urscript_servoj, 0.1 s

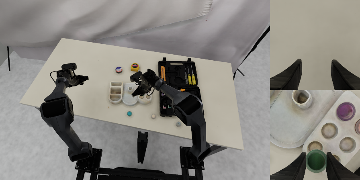R joints 40 118 -91 0 57 1, 366 -17 96, 17 11 -98, 56 -83 1, 27. L joints 19 105 -72 -1 40 1, 415 386 136, 36 9 -93, 24 -97 0, 39. Camera -132 15 962, 51 1 -86, 0 -100 -2
servoj([0.7032, 2.0608, -1.5796, 0.0020, 0.9965, 0.0189]) # right
rq_move(187) # right
servoj([0.3389, 1.8248, -1.2614, -0.0125, 0.6912, 0.0247]) # left
rq_move(155) # left

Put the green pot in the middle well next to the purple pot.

servoj([0.6735, 2.1409, -1.7247, 0.0172, 1.0827, -0.0194]) # right
rq_move(203) # right
rq_move(153) # left
